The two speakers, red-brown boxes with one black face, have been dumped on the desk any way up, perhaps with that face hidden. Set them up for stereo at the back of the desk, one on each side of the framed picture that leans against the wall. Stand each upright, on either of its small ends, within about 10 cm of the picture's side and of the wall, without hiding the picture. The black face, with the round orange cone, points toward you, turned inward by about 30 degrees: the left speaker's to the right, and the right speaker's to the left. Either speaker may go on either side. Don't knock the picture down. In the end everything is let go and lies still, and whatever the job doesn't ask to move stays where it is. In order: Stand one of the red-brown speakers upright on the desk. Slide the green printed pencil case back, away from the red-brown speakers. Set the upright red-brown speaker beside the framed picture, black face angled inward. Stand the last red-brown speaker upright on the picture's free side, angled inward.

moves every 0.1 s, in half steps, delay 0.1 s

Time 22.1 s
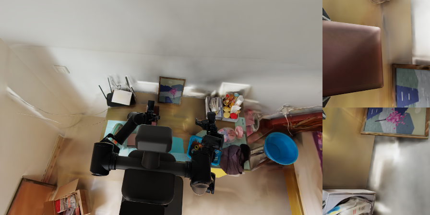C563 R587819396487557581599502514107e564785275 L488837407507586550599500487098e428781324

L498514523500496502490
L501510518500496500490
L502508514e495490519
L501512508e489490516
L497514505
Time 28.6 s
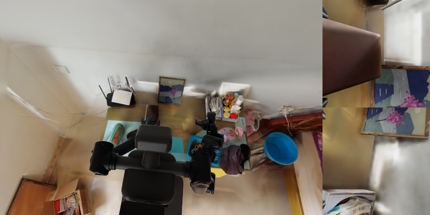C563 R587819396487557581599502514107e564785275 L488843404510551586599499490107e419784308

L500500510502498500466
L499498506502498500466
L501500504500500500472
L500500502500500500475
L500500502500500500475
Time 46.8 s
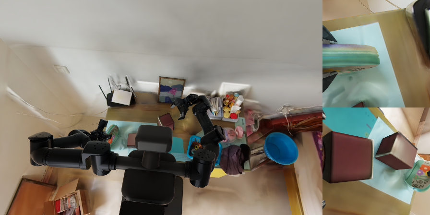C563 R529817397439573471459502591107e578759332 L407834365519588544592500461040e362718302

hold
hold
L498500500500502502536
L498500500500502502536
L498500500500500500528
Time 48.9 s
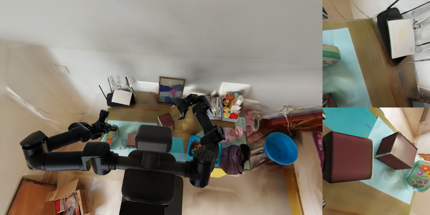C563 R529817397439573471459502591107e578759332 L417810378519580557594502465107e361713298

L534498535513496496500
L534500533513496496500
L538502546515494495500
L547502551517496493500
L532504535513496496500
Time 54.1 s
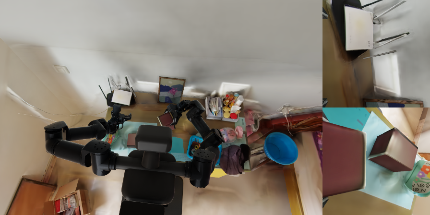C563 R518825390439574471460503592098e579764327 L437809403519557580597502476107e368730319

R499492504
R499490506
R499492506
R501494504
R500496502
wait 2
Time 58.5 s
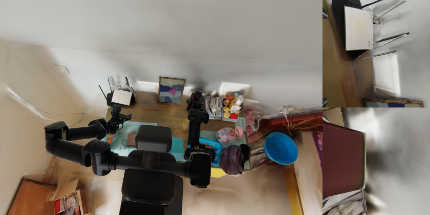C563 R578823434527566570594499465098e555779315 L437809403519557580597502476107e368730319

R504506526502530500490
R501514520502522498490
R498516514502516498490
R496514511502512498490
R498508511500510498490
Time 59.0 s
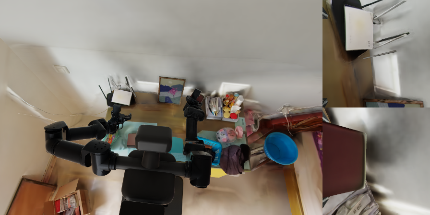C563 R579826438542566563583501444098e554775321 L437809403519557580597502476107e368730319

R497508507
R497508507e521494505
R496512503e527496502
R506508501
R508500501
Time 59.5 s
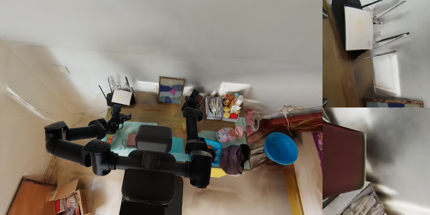C563 R578830439543567561581501441098e556774323 L437809403519557580597502476107e368730319

R502496502
R502496502
R502496502
R502496502
R502496502
R502498502
hold
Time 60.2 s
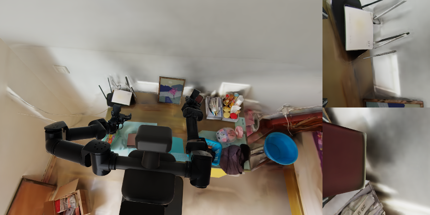C563 R578830439544566561581500441098e557774323 L437809403519557580597502476107e368730319

hold
hold
hold
R500500500500500500514
R500500500500500500510
R500500500500500500509
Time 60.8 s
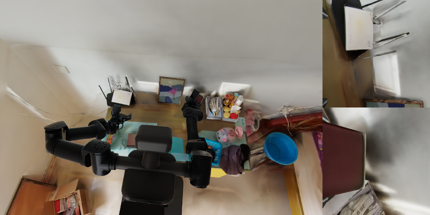C563 R579829439545565561581500441101e557774323 L437809403519557580597502476107e368730319

R497508496
R497508494
R497508494
R497508496
R487488482
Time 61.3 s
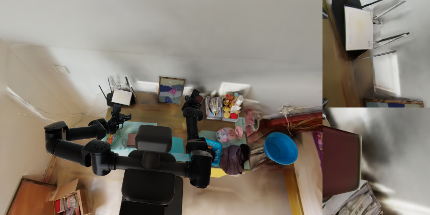C563 R579829440545565561581500441107e557774323 L437809403519557580597502476107e368730319

R474468466
R460462458502494502500
R452470453502490502500e525526447
R449472450502490500500e534522448
R474482468501492496500
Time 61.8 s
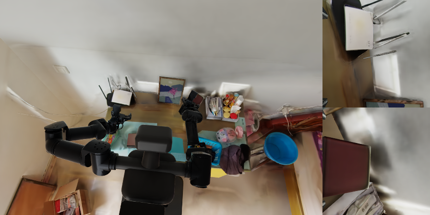C563 R570821431541565563583502444107e558779314 L437809403519557580597502476107e368730319

R461498474502484500500
R446506471502476500500
R439508466502474500500e540506463
R439508464502472500500e549502465
R441508465504468497500
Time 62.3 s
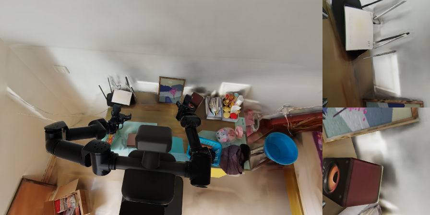C563 R557820424530564571591503459107e565781306 L437809403519557580597502476107e368730319

R446508471504474497500
R448510466504474497500
R439508466504470499500
R452508470502474500500
R452508468502474500500
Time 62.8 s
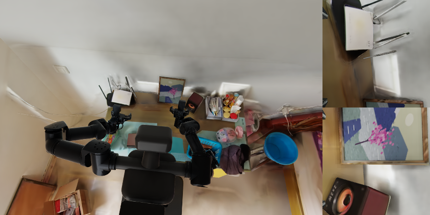C563 R543822417511561578599503484107e572782298 L437809403519557580597502476107e368730319

R445506465504470497500
R454508469504476497500
R454508469504474499500
R445508463504468499500
R460506470504476499500
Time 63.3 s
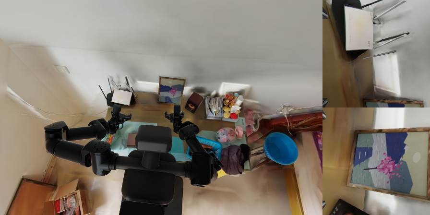C563 R530824409492558581600502508107e578780294 L437809403519557580597502476107e368730319

R460506468504474499500
R449508462504466499500
R464508470502476498500
R464506470504476497500
R451504464506466499500
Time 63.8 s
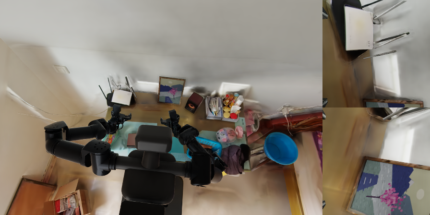C563 R519826401473557578595501532107e584778292 L437809403519557580597502476107e368730319

R445508452506460499500
R450506454506462499500
R452508453506462499500
R453508453506460499500
R457508452506460499500
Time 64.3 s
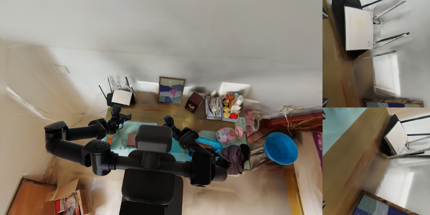C563 R505827389448553567578499562107e589775292 L437809403519557580597502476107e368730319

R462510454506460497500
R466510455506462497500
R468510455506462499500e505494507
R470510454506460499500e503496506
R472512452504462499500
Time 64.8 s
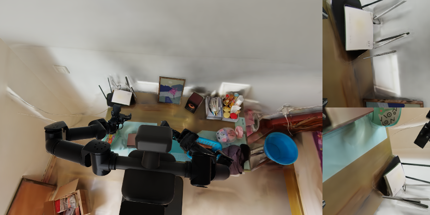C563 R495829376427550546551495586107e592772294 L437809403519557580597502476107e368730319

R476510453506462499500
R478510455506462499500
R490508475504478497500
R492506479504480497500
R489504473504476499500
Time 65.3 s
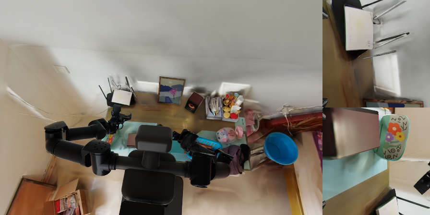C563 R489832365417549525524492597107e593771297 L437809403519557580597502476107e368730319

R491506473504478499500
R496504487502486500500
R496502489502488500500
R494500489504488499500
R491500485502488500500
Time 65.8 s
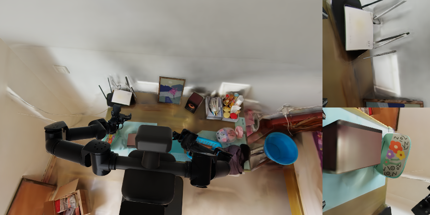C563 R488833360414550513509490599107e593771299 L437809403519557580597502476107e368730319

R494502487502488502500
R494502489502488502500
R496502489502490500500
R494500491502492500500
R495500497
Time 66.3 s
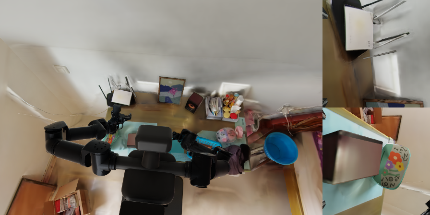C563 R487834356413549505499489599107e592771301 L437809403519557580597502476107e368730319

hold
hold
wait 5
R487508498
R477514498
R475514496502498500500
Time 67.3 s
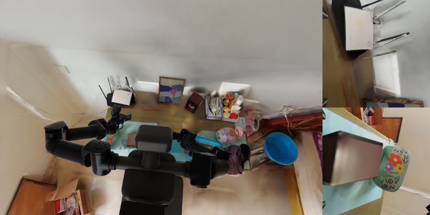C563 R485835356413549504498488599107e591771301 L437809403519557580597502476107e368730319

R486510498
R488508502
R488506502
R486506500
R486508500
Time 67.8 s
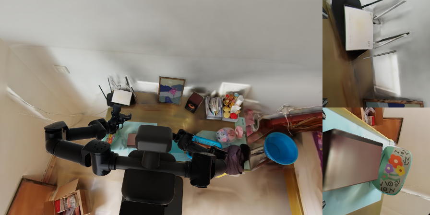C563 R481837355413550503497487599107e588773302 L437809403519557580597502476107e368730319

R488510500
R488508500
R492504501
R496500501
hold
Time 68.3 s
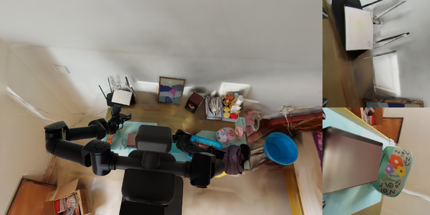C563 R478838355413550503497487599107e585774303 L437809403519557580597502476107e368730319

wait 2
R496502503
R494504503500502498500
R490506504
R488506502
R484506501
R486508500
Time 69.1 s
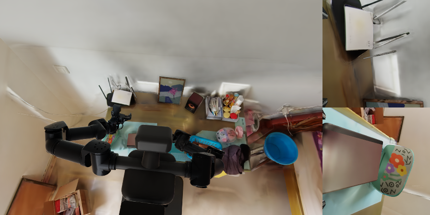C563 R476840356414550504497487599107e583775303 L437809403519557580597502476107e368730319

R486510500
R486510502
R482508501
R482508501
R482510501
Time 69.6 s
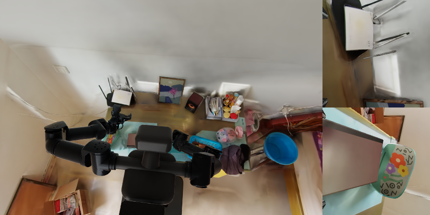C563 R473842356414550504497487599107e580777304 L437809403519557580597502476107e368730319

R482510501
R484508501
R488506500
R494502501500500500465
R498500500500500500465
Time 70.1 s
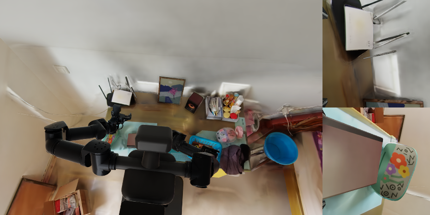C563 R469844356414550504497487599104e577778305 L437809403519557580597502476107e368730319

R500500500500500500472
R500500500500500500472
R500500500500500500472
R500484500499500484490
R502468498499500468490
R500456498500498462490
R496454501500498462490
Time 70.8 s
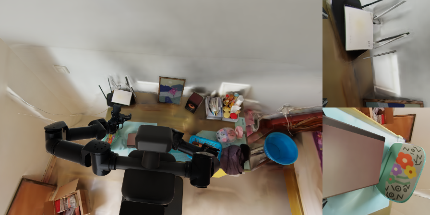C563 R470842356423564504496490599101e577776308 L437809403519557580597502476107e368730319

R488454502500498464490
R484454503500498465490
R480458503502498465490
R477460506502496463490
R474458504502496463490
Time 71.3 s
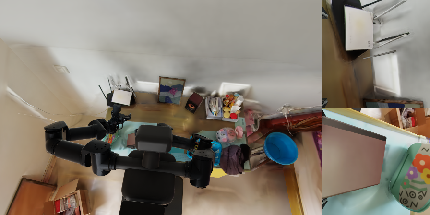C563 R470835355451587502494494600101e568773321 L437809403519557580597502476107e368730319

R473458509502498463490e402464569
R481446509502498473490
R489436508503496483490
R497458507503498493490
R493480505
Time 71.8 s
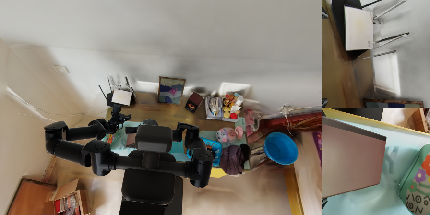C563 R468825356474597501492497600101e551765334 L437809403519557580597502476107e368730319

R496494501
R496494501
R496494501
R496496503
R496496503
R498498500
R498498500
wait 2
R514498512501496492490
R526498524504494485490
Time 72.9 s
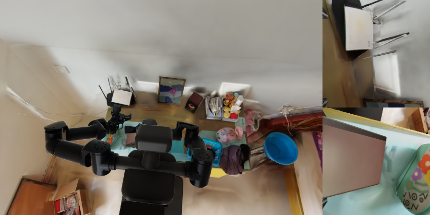C563 R468823356475597501491497600101e551763336 L437809403519557580597502476107e368730319

R546496543506492477490
R557496551505490471490
R544496541504494477490
R542496544507494479490
R552498544506490473490
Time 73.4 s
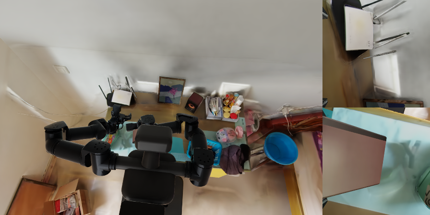C563 R477822364492600502483497599101e550753345 L437809403519557580597502476107e368730319

R545498541506494477490
R547496547506494477490
R554500546504492473490
R548500543506494477490
R548498547506494477490
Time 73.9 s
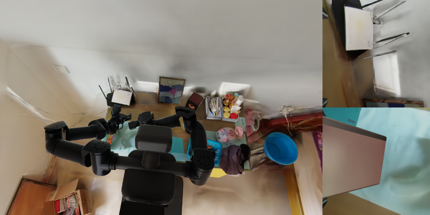C563 R488822373512599505475498597101e548743350 L437809403519557580597502476107e368730319

R553502548506490473490
R548506543506494477490
R550512534504496477490
R557514537502494473490
R548510534502496477490
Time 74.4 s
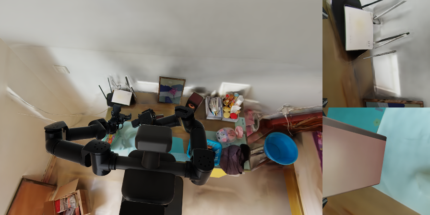C563 R498822383531595511467500594101e547742350 L437809403519557580597502476107e368730319

R548512534502496477490
R555518537504494475490
R550516534505496479490
R541522524501498484490
R534526523502498486490
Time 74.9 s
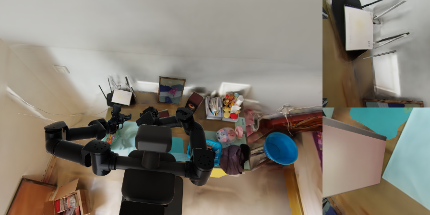C563 R508824392547587516461504592101e546746348 L437809403519557580597502476107e368730319

R531526517502500487490
R526524510500500490490
R522520508500500490490
R519516507499502492490
R519518503497502496490
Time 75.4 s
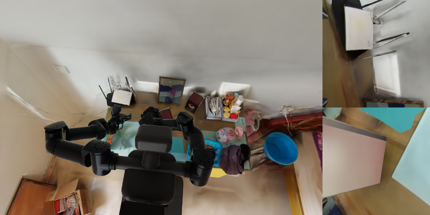C563 R513828397554582519459506591101e546754344 L437809403519557580597502476107e368730319

R514518500
R511516502
R510518500
R508516497
R507510495e499520484
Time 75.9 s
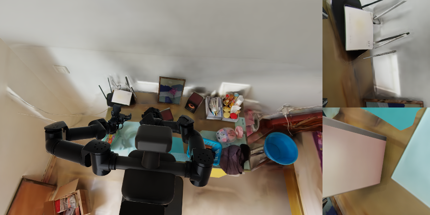C563 R514832397555581519458507591101e545758341 L437809403519557580597502476107e368730319

R508506497
R508506497
R510504500
R508502501
R508502501
